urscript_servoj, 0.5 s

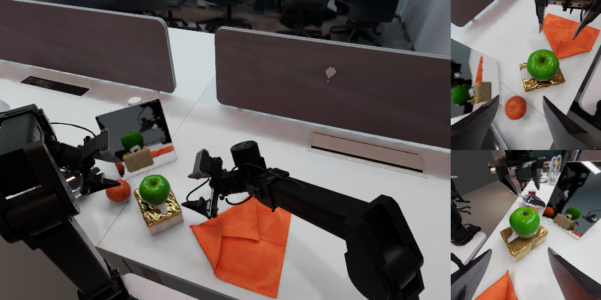R joints 50 128 96 0 -48 -26, 278 227 129, -21 91 -36, 98 22 -2, 87. L joints 54 93 77 -85 43 115, 253 422 158, 42 -53 -74, -84 -54 -8, 73. Camera -72 19 697, 66 21 -73, 30 -95 0
servoj([0.8685, 2.2305, 1.6813, -0.0077, -0.8322, -0.4467]) # right
rq_move(3) # right
servoj([0.9422, 1.6157, 1.3494, -1.4749, 0.7527, 2.0097]) # left
rq_move(43) # left

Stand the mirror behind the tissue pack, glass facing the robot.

servoj([0.8025, 1.9289, 1.1933, 0.2775, -0.6940, -0.3360]) # right
rq_move(0) # right
servoj([1.0409, 1.6559, 1.4032, -1.2173, 0.7964, 1.9759]) # left
rq_move(169) # left
